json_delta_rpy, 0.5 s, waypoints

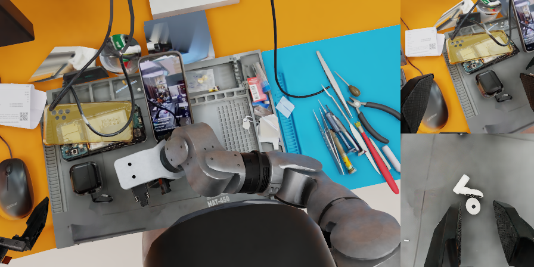R 166 102 26, -8 53 -84, 99 15 -1, 29. L 162 273 173, 74 -33 -59, -38 -92 4, 82. Camera 104 18 698, 17 -4 -98, -21 -98 0

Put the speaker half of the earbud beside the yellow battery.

{"right": {"position": {"x": -3.6, "y": -0.5, "z": -12.5}, "rotation": {"roll": -0.1, "pitch": 0.2, "yaw": 0.3}, "grip": 0.36}, "left": {"position": {"x": 0.0, "y": 0.1, "z": 0.0}}}
